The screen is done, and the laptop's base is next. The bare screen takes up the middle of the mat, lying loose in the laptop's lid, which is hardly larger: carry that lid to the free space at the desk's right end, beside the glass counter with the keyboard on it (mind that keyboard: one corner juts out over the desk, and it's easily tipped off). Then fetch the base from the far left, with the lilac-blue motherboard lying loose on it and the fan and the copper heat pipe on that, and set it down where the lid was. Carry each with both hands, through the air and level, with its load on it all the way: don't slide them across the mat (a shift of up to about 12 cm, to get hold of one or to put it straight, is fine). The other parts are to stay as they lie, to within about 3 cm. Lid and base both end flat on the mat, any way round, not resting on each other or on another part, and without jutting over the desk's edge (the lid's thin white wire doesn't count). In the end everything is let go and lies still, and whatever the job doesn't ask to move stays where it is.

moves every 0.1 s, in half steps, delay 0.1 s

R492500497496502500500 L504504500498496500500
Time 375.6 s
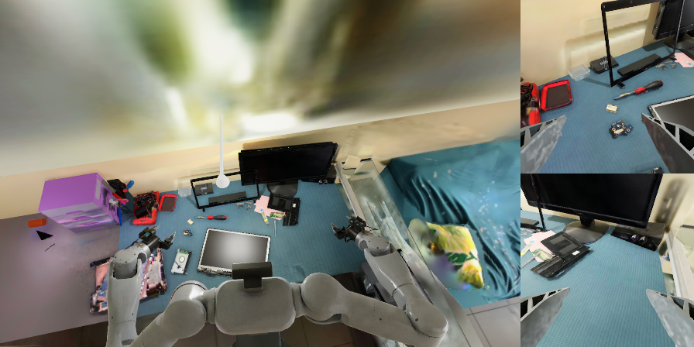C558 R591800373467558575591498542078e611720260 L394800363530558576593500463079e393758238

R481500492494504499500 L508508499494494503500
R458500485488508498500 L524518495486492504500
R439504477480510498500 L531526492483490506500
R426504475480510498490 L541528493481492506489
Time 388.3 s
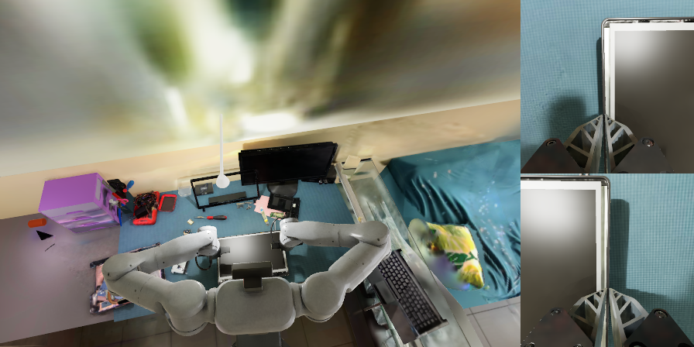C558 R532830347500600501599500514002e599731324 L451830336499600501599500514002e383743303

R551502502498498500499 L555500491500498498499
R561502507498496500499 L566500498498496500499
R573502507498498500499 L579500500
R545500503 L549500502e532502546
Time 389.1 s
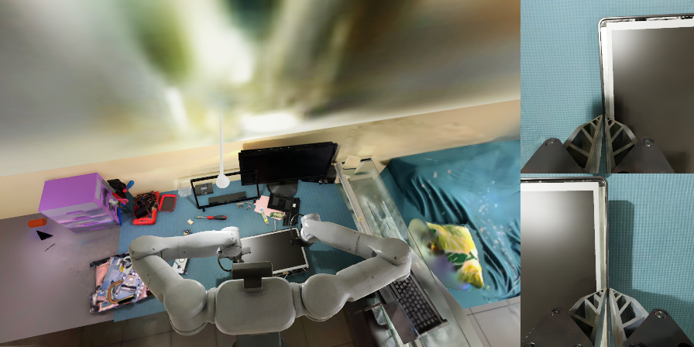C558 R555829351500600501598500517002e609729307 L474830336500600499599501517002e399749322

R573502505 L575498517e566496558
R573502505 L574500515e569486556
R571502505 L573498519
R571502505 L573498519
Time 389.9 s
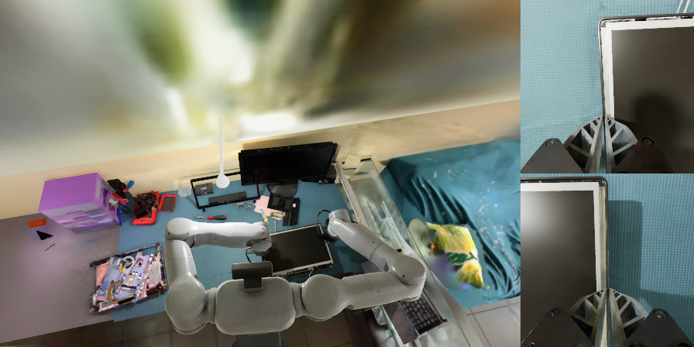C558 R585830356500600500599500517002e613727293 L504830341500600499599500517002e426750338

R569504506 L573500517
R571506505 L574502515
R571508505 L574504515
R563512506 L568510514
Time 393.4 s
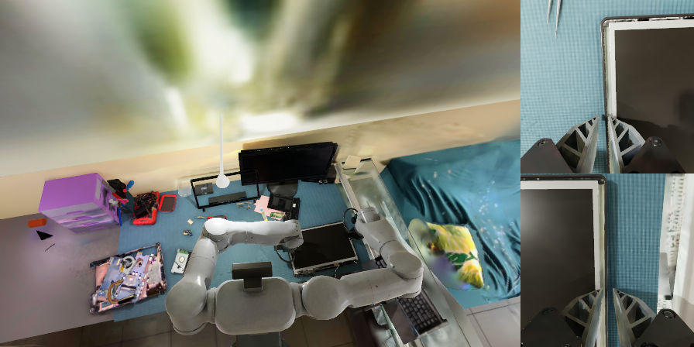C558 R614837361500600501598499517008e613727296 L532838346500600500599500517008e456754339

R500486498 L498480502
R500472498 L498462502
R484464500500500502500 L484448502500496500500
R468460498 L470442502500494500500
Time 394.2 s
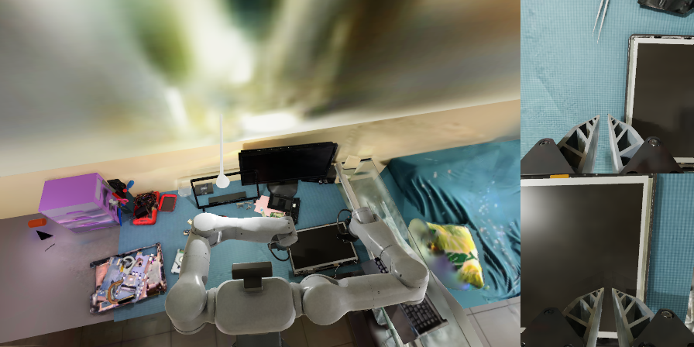C558 R600830356495600497598505517008e614725292 L522824345500600501597500526008e445748342

R461486507502496502500 L453494498500490502500e458482503
R447494494500498504500 L435496494500484502500e440480501
R436496488499496504500 L419498496502482502500
R459500493 L445498495500488502500
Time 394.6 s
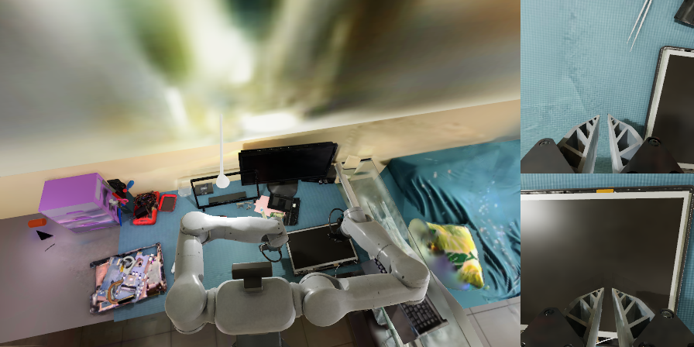C558 R589829355492600498598509519008e614725292 L511823343500600501594500535008e434746341

R459498493500498502500 L443500495500488502500
R444496489500498504500 L431500494500484502500
R434494488499496506500e495474523 L421500494500482502500
R459496493e493470527 L445500497500486502500
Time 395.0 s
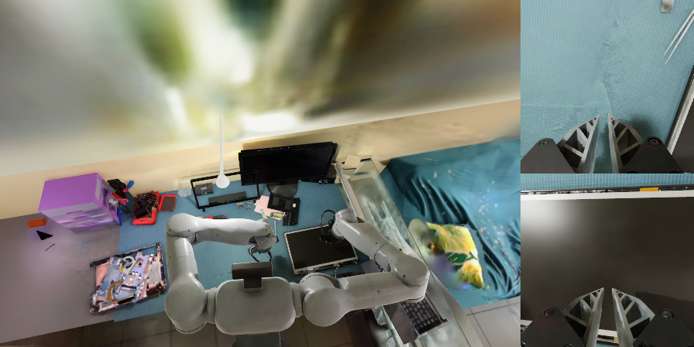C558 R577828352487599496597514519008e613723294 L499823342499600501590500544008e422745339

R465492496502496500505 L445500495500486502500
R447490494502498502505 L433500494502484502500
R434492488499498504500e485462542 L420500492500482502500
R459496491e485462540 L445500495500488502500
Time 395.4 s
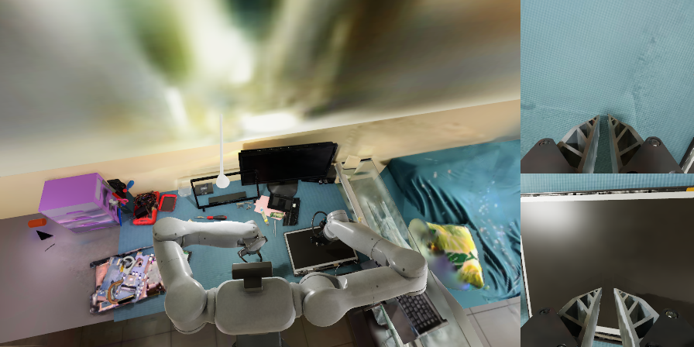C558 R565827351483599497597517520012e611718299 L487823340499600502585500553008e411744334

R463496491498494500500 L445500495500486502500
R447492493 L433500492500484502500e445480466
R438492488500496502500 L420502492500482502500e436478456
R458496489 L443500493500486502500
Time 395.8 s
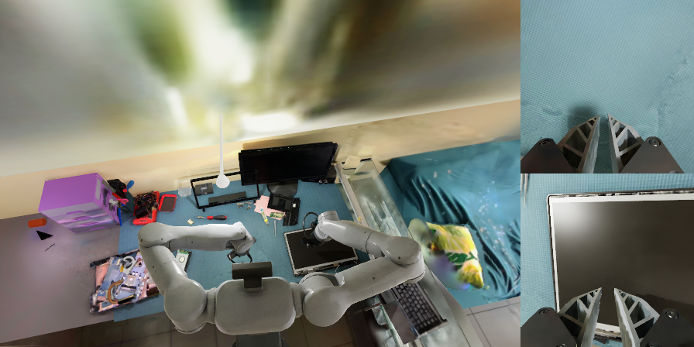C558 R554825348481598495596519521012e608713306 L475823339498600502579500561008e401742327

R458498489498496502500 L445500493500486502500
R444496489499498504500 L433498492500484502500
R436496486499496504500 L420500492500480504500
R459498491 L445500495500486502500
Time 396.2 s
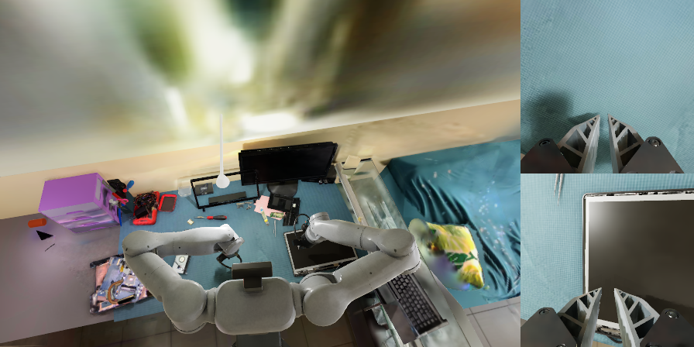C558 R543824346477597494595523522012e605711312 L463823337497600502572500569008e391739319

R459498491500496502500 L447500493500486502500
R444498491500498504500 L434500490500484502500
R436498484499496504500 L422500490500482502500
R458500489 L445500493500486502500
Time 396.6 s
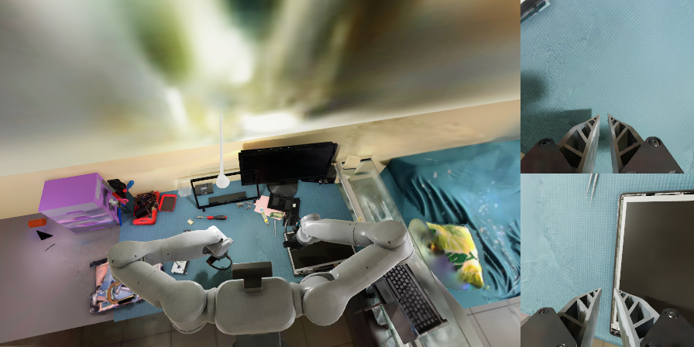C558 R532823344474596493594527523012e601710319 L451823336497600502565500576008e384736308

R458500489500496500500 L445500493500486502500
R444500489500498504500 L432500490500484502500
R434500484499496504500 L420500488500480502500
R456502489 L446498491500486502500
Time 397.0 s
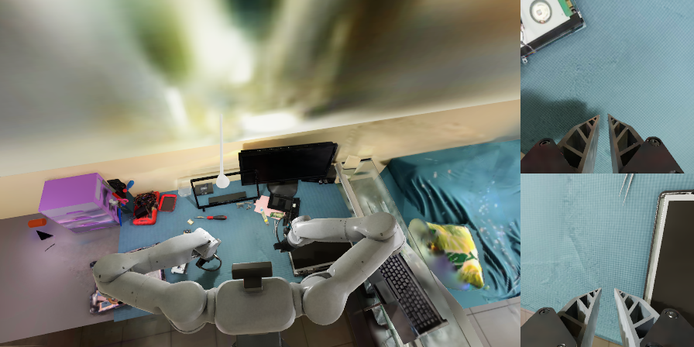C558 R521823341471595492593530523012e595710326 L439823335496600503557500582008e378733296

R457502491500494502505 L446498491498486502505
R442502489500496504505 L434500490500484500505
R432502486499496506500 L420500490500480502500
R456504487 L444500489498484502500
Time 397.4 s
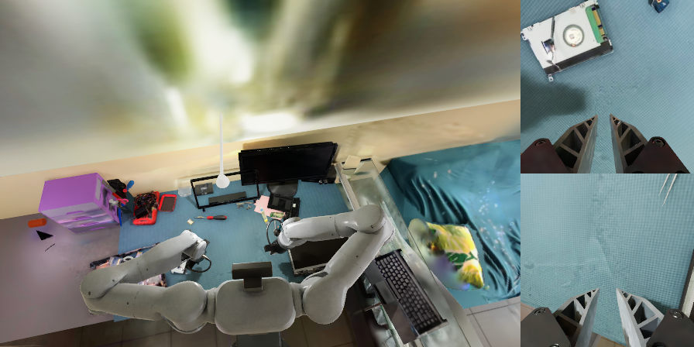C558 R509823339468594491591533525017e589711333 L427823333495600503548500588012e375730284

R457504491500498502500 L446500491498484502500
R442502491500498504500 L434500490500484500500
R432502488499496504500 L422500490500480502500
R455502492 L444498491500484502500
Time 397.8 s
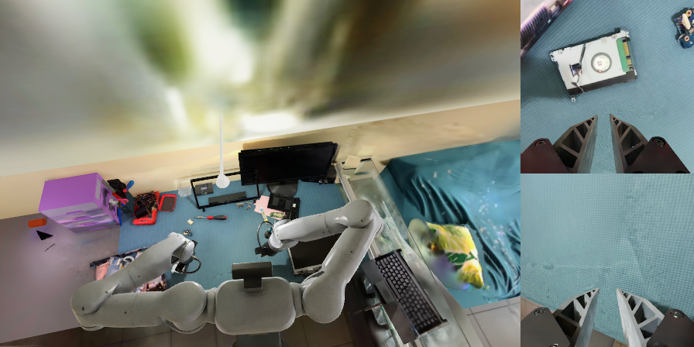C558 R498823336465593489589537525017e582713339 L415823331494600502539500592012e374727274

R455502492500498502500e474522519 L447498493500486500500
R447502493500498504500e472528520 L438498492500484500500
R444502489 L435498492500482502500
R455504492500498502500 L447498493500486502500
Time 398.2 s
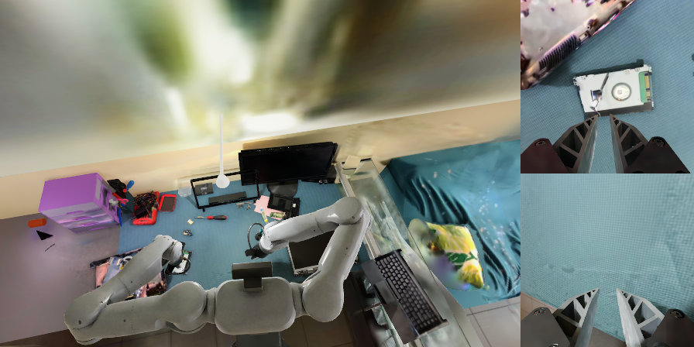C558 R488823334463592488588539526017e576717343 L405823330494600502530500595012e374725267

R473502497 L467498496500492502500e502484488
R480502498500498502500 L475498497500494500500e501486494
R476502499e493520505 L477502491498494500500
R476502499e493522505 L477500493500492502500
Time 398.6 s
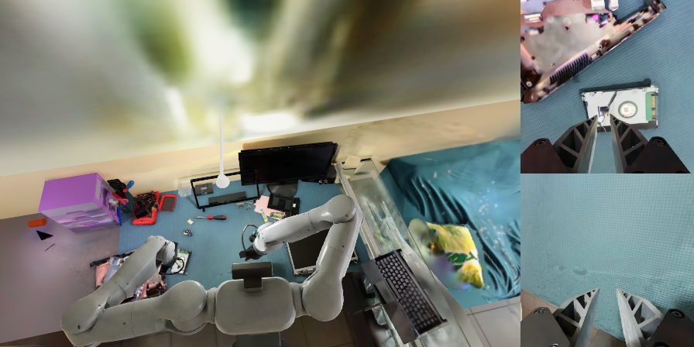C558 R482823333462591488587540528017e572719345 L399823329494600502526500597012e375723264

R480502500500500502500 L483500496
R486502502 L485500496
R488502501 L487500496498496500500
R488500501 L489500495
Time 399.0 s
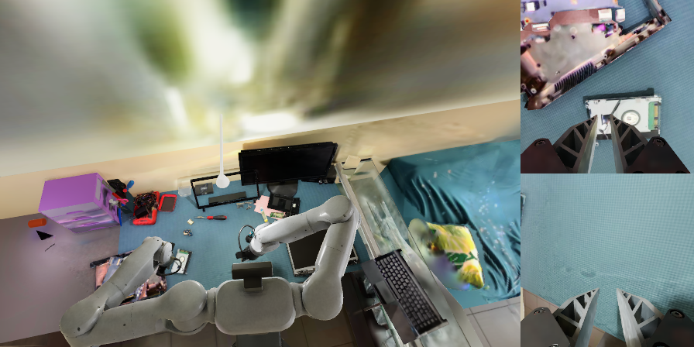C558 R479823332460591487587542528017e570722346 L397823329493600502523499597012e375722263

R490500501e502516500 L489498495
R490502503500500502500e504518500 L487498496498496500500
R492502501 L487498496
R497502504 L492498497
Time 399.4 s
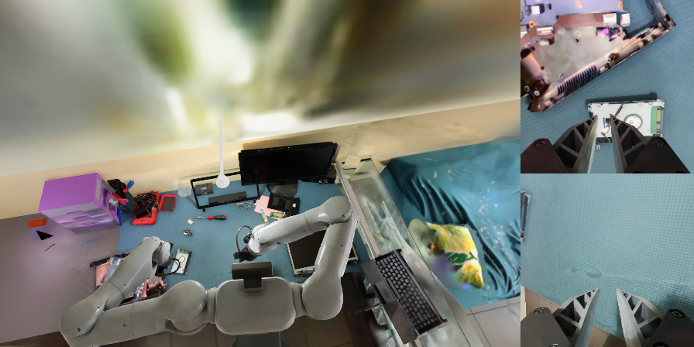C558 R477823331459590487586543527017e570724346 L395823329493600502522500598012e375722262

R499502506 L496498499
R501502506 L496498499
R500500504 L496498499
hold
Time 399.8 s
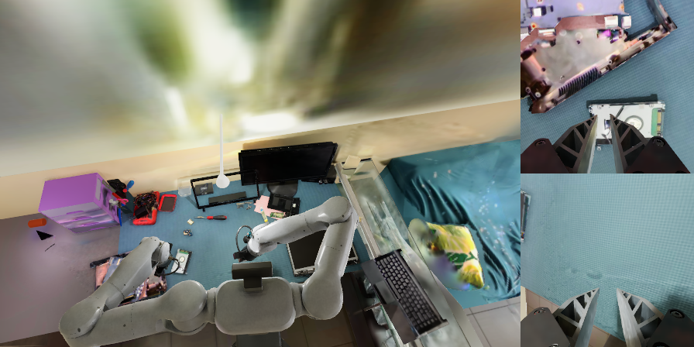C558 R477823332459590487586543527017e570724346 L395823329493600501522500598012e375722262

hold
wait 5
R488500499 L486498500500496502500
R473500495500500504500 L472496501500494502500
R452500488497500508500 L448494502500492504506
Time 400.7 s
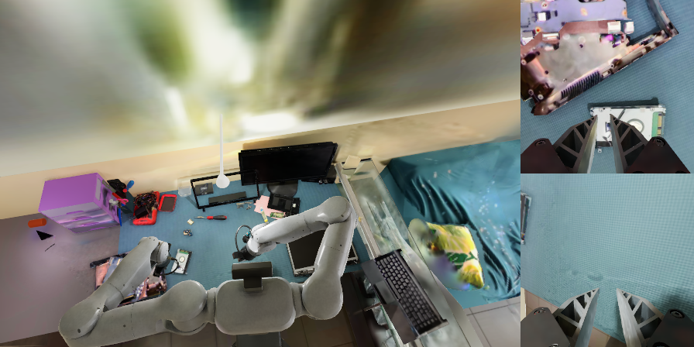C558 R474823332459590488586543528017e568725347 L392823328492600501520500598012e375722261

R439502483495500509500 L432492504501490508506
R441502483497500508500e473540507 L436492504501488508500
R441500481497498508505e474544505 L436494504501490506500
R437502482495500509505 L430494505499490506500
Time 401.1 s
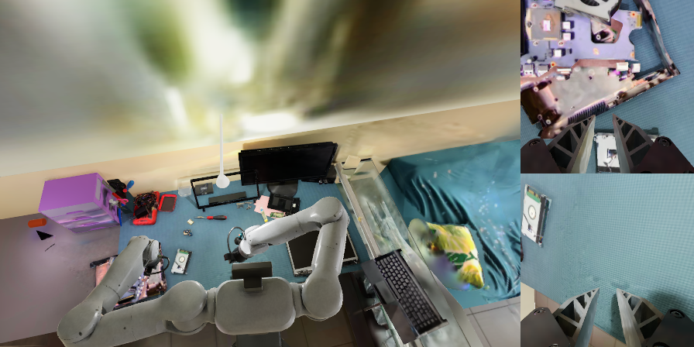C558 R463823329453587486583549527019e562730349 L379821329488599501513501599018e376721260

R437500482495500509500 L430494503499488508500
R435500480495498511500 L432496504501488508507
R433500480495498511500e464542500 L430500505501488508507
R435502482497500510500e465546496 L430500507499490508500
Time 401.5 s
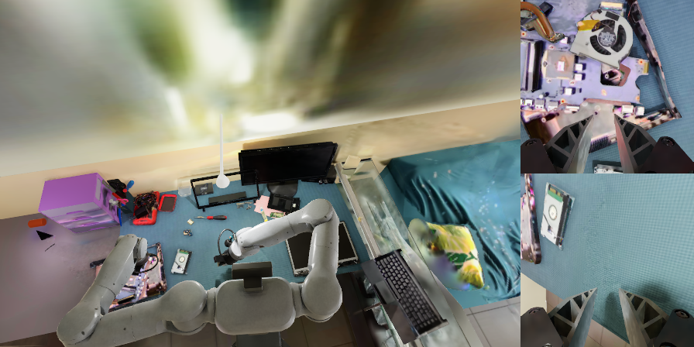C558 R449823327447584484579555526021e554737350 L364821329483598499503502600024e376721260

R437502480495500509500 L431500509499490506500
R435502480495500509500 L428500507501488506500
R435500480497500510500 L432500504501488508500
R435502480497500510500 L434500506501490508507
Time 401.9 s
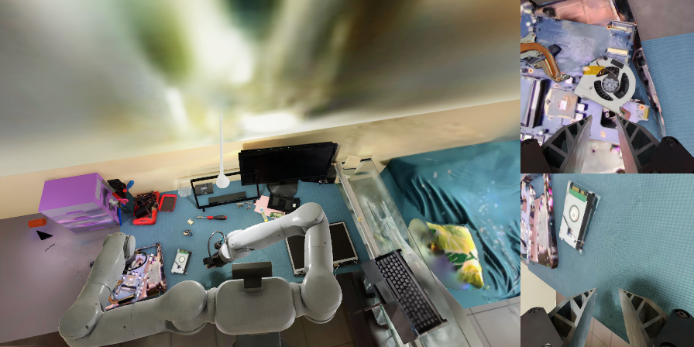C558 R437823324442580482576561524021e546744349 L350821330478598497495502600024e375722263

R433504480495498511500e458544487 L431500509499490508507
R435506482495498511500e460544485 L430500507499490508500
R437510480495500509500 L432500506501490506500
R433510478495500509500 L428500507501490506500
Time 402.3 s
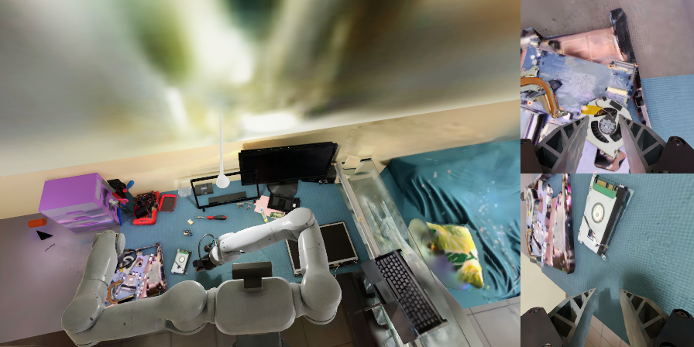C558 R424824321437575481571566523021e538751346 L336820331474596495488502599030e374724267

R435510478495498511500 L432502506499490508500
R435514480497498510505 L435506508499490508507
R435516480497500508505 L432512506501490506507
R437516478497498508500 L432514502499488506500
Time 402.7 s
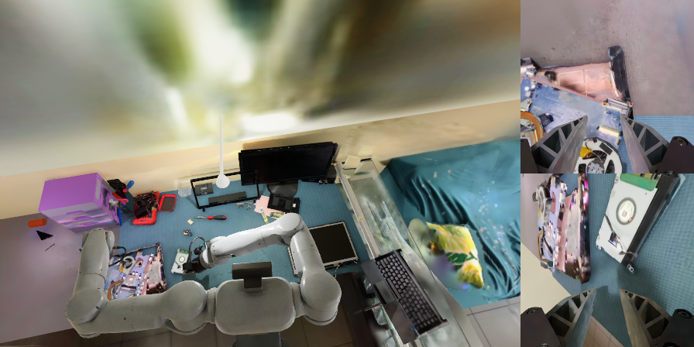C558 R410827319431570479567572521026e528756343 L321821332470595493480500598037e374727274

R443516479497498508500 L437518500499490506500
R451516482497500506500 L450522504499492506500
R462514483497500504500 L460520499497492504500
R470510486497498504500e479524476 L470516502499496504500
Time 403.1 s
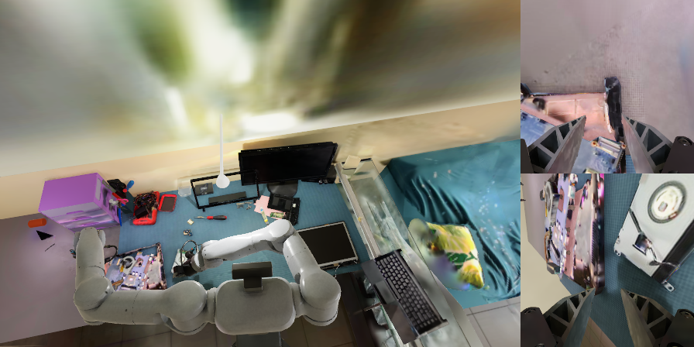C558 R400829316428566478563575520026e521760338 L310824333467594490473500596037e374730281

R474508489e485522478 L474514501500496504500
R483504492 L486510500
R489504491498500502500 L490510499498500500505
R489506495 L490514501498500500505e505522511
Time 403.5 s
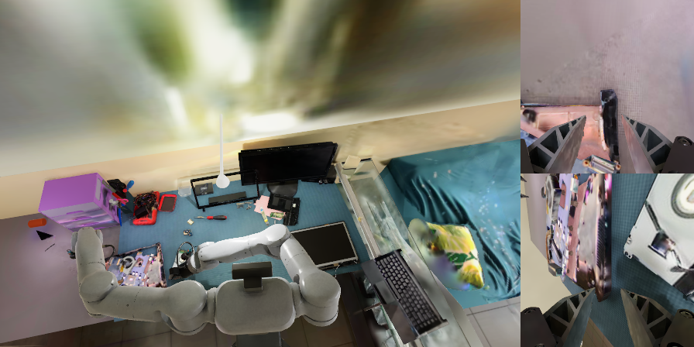C558 R397830315427564477561576519026e517763335 L306826333465593490471500596039e375733285

R491506495 L490514501e505524509
R491506493 L496514499500498500500
R493506493500498502500 L494512497
R493506495e499516488 L492510501
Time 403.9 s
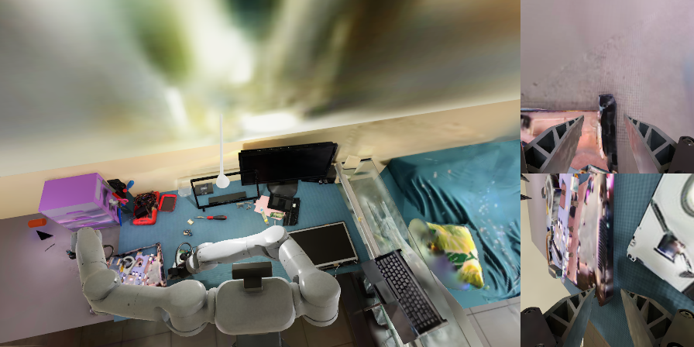C558 R395831314426564477561577519026e516764334 L304828333465593489470500595041e376736287

R493506495e501516488 L494510503498498502500
R493504495496502502500 L494508503
R498502496 L498506500
L500504498
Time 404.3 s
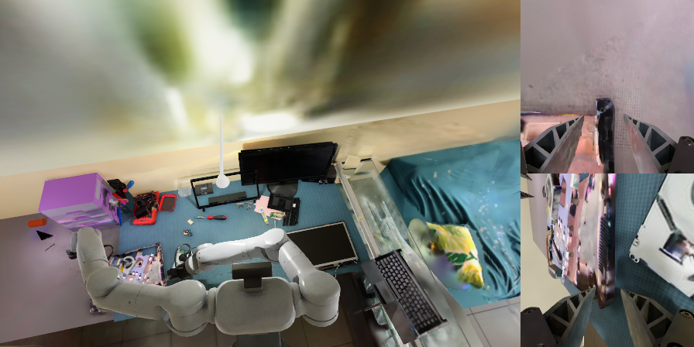C558 R394832314426563477560578519026e516766332 L303829333464593489469500595041e377737289

hold
hold
L498506498499502504500
L496510499497502508500
L496512499497500508500
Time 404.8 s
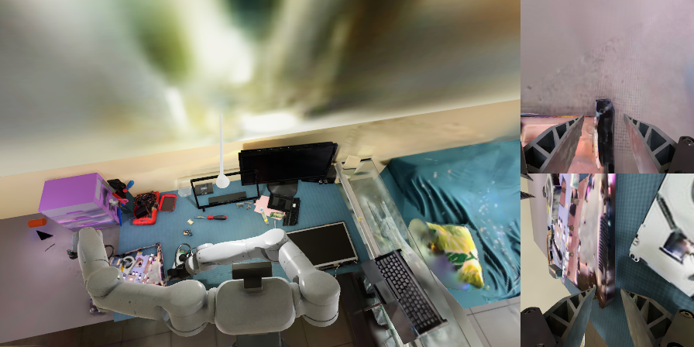C558 R394832314426563477560578519026e516766332 L302830333461591488469499595041e377737289

L498512498497500508500
L498512500495502509500
L498512500495502509500
L500512500497500508500
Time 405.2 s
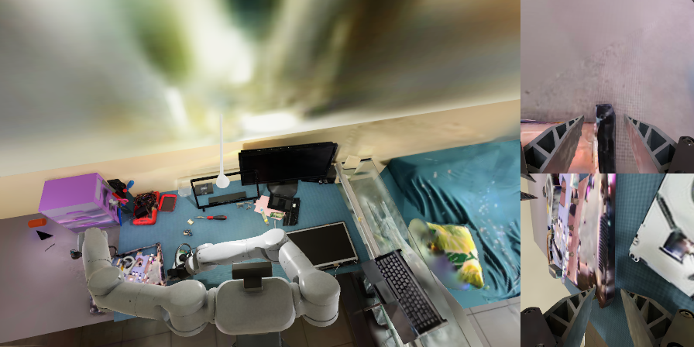C558 R394832314426563477560578519026e516766332 L301831333455588486469500595041e377738290

L500512498497500508493
L498512500497502508493
L498512500497502508500e504520500
L498512500497500508500e504520501
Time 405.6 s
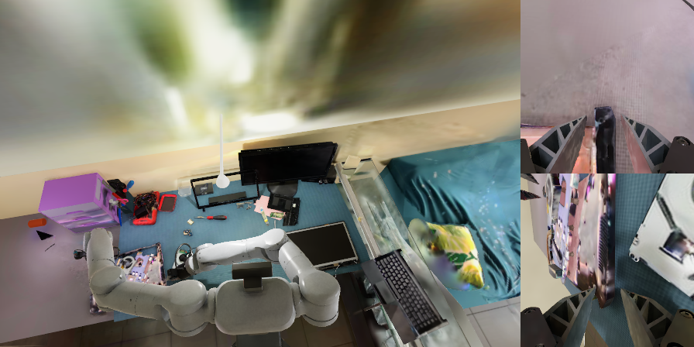C558 R394832314426563476560578519026e516766332 L300833333449585484470499595035e377740290

L502516500497498506500
L498512500497500508500
L500508500
L502510500
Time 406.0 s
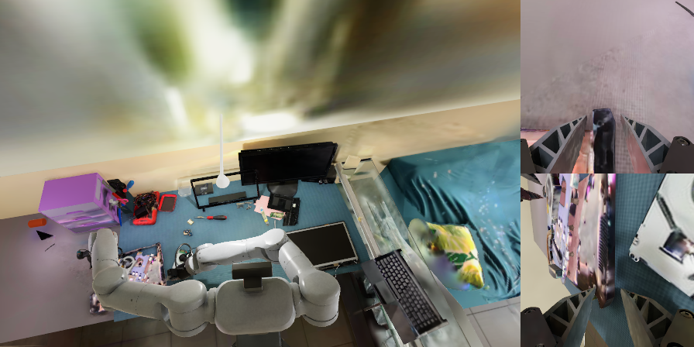C558 R394832314426563476560578519026e516766332 L300835333445582483469499595035e378742291

L502512500
L500508498
L500506498
L502506500
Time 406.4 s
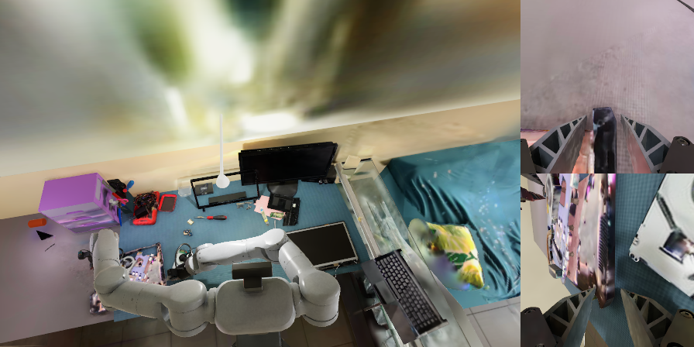C558 R394832314426563476560578519026e516766332 L299836332445582483469499595035e378743291

L502508502
L502508502
L502508500
L502508500
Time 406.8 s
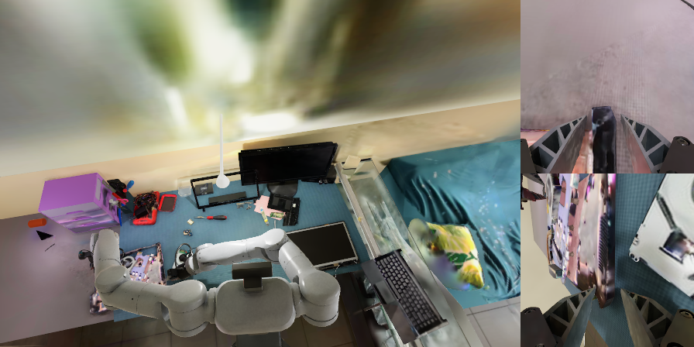C558 R394832314426563476560578519026e516766332 L300837333445582483469499595035e379744292

L502506500
L502508500
L502508502
L504508501
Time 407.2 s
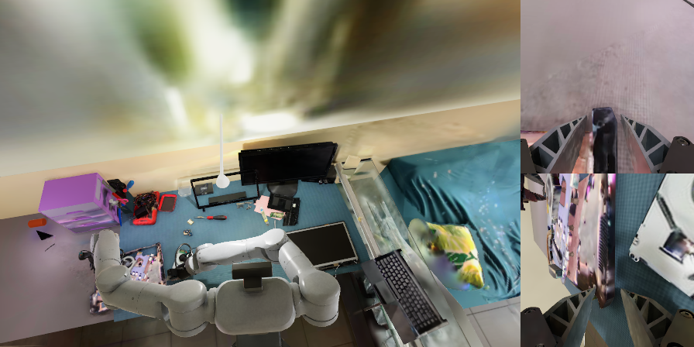C558 R394832314426563476560578519026e516766332 L299838332445581483469499595035e379744292

L500500500
hold
L500498500
hold
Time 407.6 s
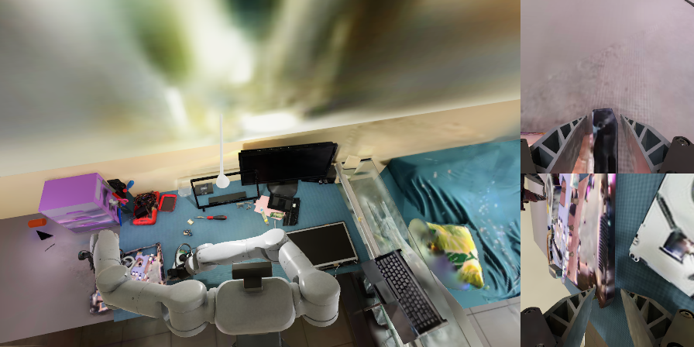C558 R394832314426563476560578519026e516766332 L299838332445582483469499595035e379744292

L504498503500498502491
L509500505500498502491
L506500503500500500469
R500500498 L504502503500502498473
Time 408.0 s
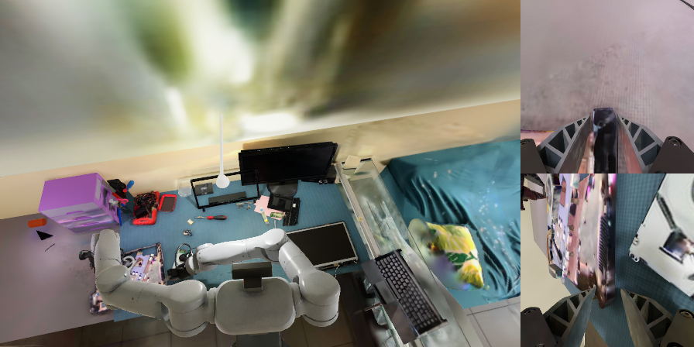C558 R394832314426563476560578519026e516766332 L300838332444581482468499595027e379744292

R498502496502502502500 L504502501500502498474
R497502494 L502502502500500500474
R499504492502504502506 L502502502500500498474
R497504494502504502506e506520487 L502502502498500498490
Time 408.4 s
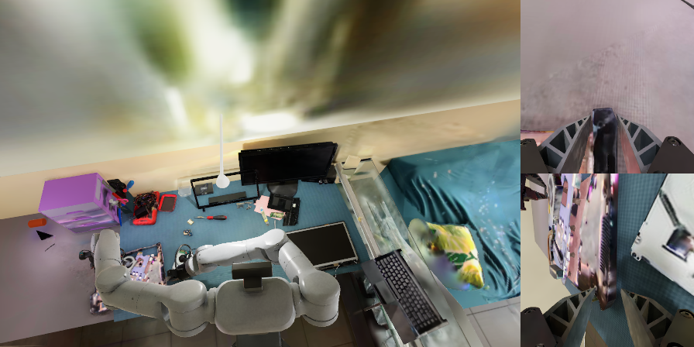C558 R393832313424562479559578519029e516767331 L300838332445581482469499595026e379744293

R499506490500504502506e508522485 L504500503494500497490
R497504490499506504500 L506500503490500497490
R497504492 L509500505490500497490
R499504492502502502500 L511500505489500495490
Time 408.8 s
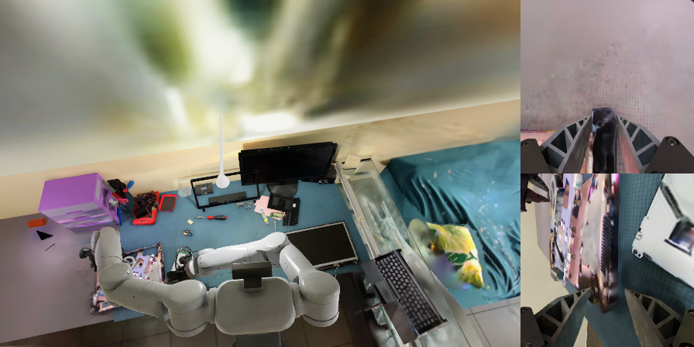C558 R393833312423561481558580518034e517770329 L300837333446581477469506595024e381746296

R499504494 L511500507489500495490
R499502494500502502500 L509500507492500497490
L507500505
L504498501496500499490
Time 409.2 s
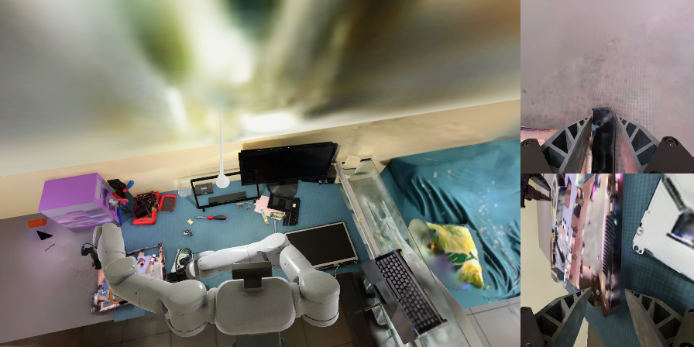C558 R392833311422560483557580518034e517771329 L302837333448581473469511594024e383747300

hold
Re503508494
Re503508494
hold
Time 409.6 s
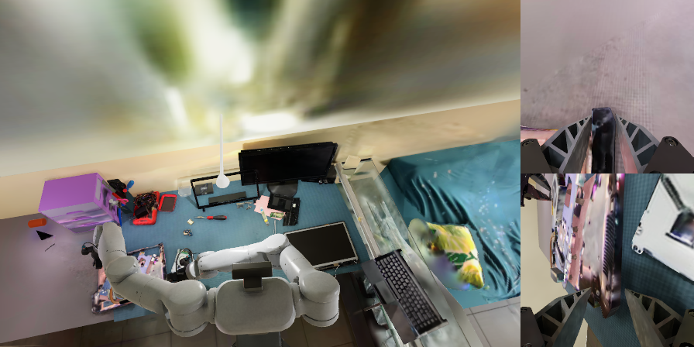C558 R392834311422560483557580518034e517771328 L302837334448581472469513594024e383748301

hold
hold
R500500500502502498500
R498502502 L500498500502500502490
R495500505504506500500 L500494500506500501490
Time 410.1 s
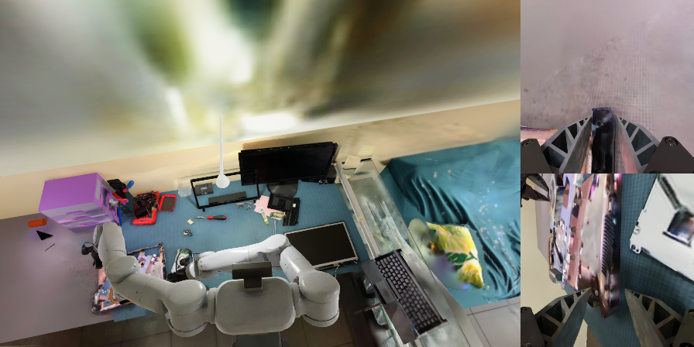C558 R393834311422561484558579518034e518772328 L303837334448581472469513594024e382747299

R493500509508510501500 L498490498508500503490
R495502507508510501500 L498486498513500504490
R495504505508510499500 L498486498515500504490
R495502507508510499500 L498484498515500504490
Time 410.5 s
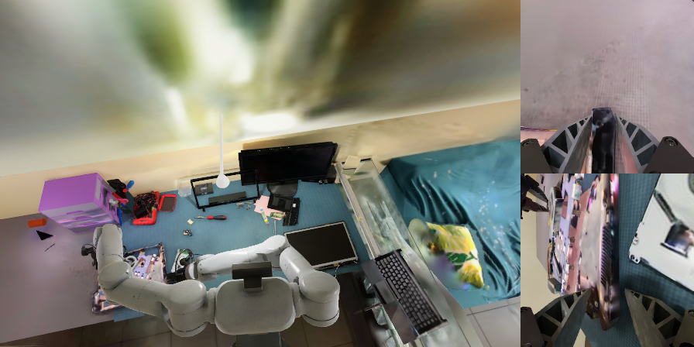C558 R392834315421561494560578518034e517772327 L303835334446581478469505595024e379743293

R493500505508510499500 L498484498515500504490
R495502505508508499500e496514482 L500486498512500502490
R494500503506506499500e496514482 L500490498510500503490
R496502500500506500496 L500494500508500501490
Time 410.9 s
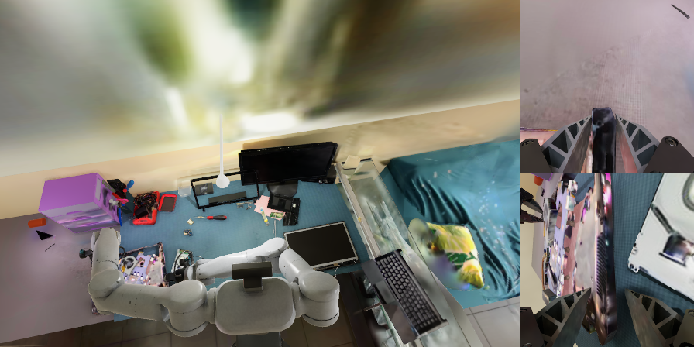C558 R391835316422562503561577519034e516774325 L303832333444581485469497595024e377739287

R496502502502504500500 L500496500
R492502503
R488502501
R488502499
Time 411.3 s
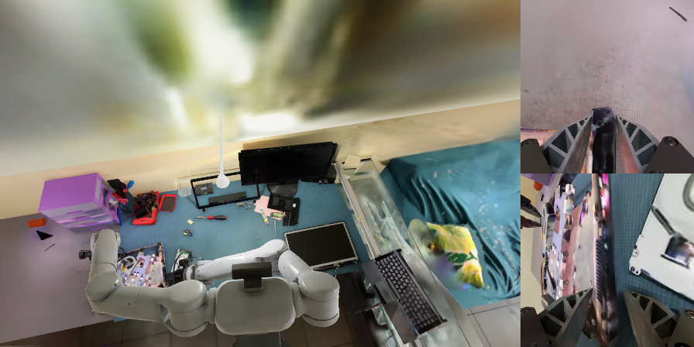C558 R389835317422562505562577518031e515774324 L303832333444582486469496595024e376738286

R490500497
R490500499
R488500499e492508485
R488502499e492510483
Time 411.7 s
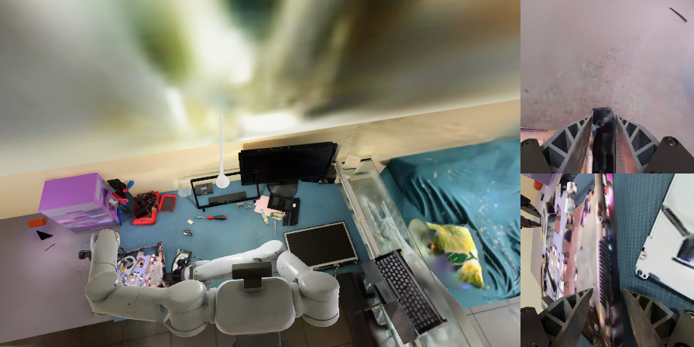C558 R387835317422562505562576519031e513774322 L303832333444582486469495595024e376738285

R494502499
hold
hold
hold
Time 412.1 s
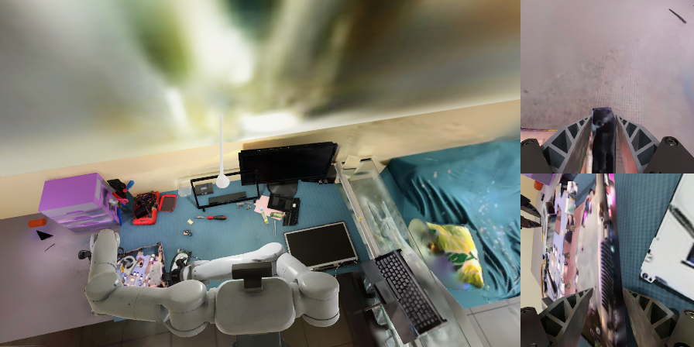C558 R387835317422562505562577518030e513775321 L302832333444582486469495595024e376738285

R500500498500500500486
R500500498500500500486
R498496498500500500491
R496496499500500500493
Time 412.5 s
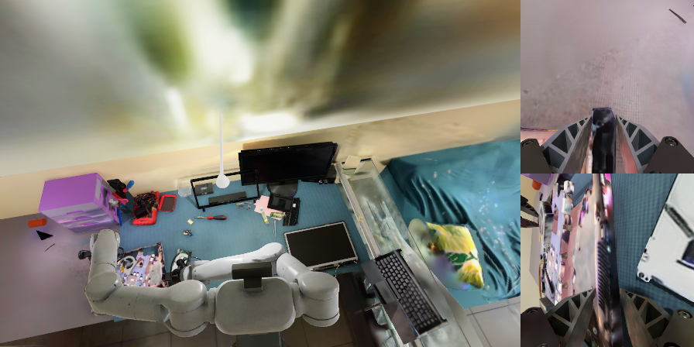C558 R387836317422563505562576518024e513775321 L302832333444582486469495595024e376738285

R496494499498500500493
R496492499498500500493
R496488499496500500490 L500500500494500499490
R496482499494500501490 L500498500490500497490
